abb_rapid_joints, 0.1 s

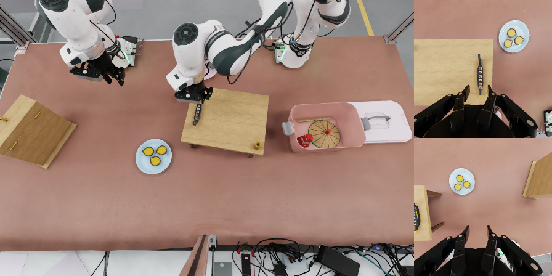R joints 55 -30 -26 -138 -13 109 47, 366 -353 338, 0 0 -100, -18 -98 0, 49. L joints -43 28 -14 -83 7 109 -47, 415 -26 270, 0 1 -100, -19 -98 -1, 50. Camera 869 35 1046, -34 -2 -94, 0 100 -2
T_ROB_R: MoveAbsJ [54.5,-30.3,-25.5,-137.8,-13.3,109.3,47.2], vmax, fine, tool0;
T_ROB_R: g_MoveTo 48.6;
T_ROB_L: MoveAbsJ [-42.9,28.0,-13.7,-83.2,7.4,109.1,-47.2], vmax, fine, tool0;
T_ROB_L: g_MoveTo 50.4;

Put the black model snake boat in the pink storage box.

T_ROB_R: g_MoveTo 48.4;
T_ROB_L: MoveAbsJ [-42.7,28.9,-13.6,-83.8,7.5,110.9,-47.0], vmax, fine, tool0;
T_ROB_L: g_MoveTo 49.8;
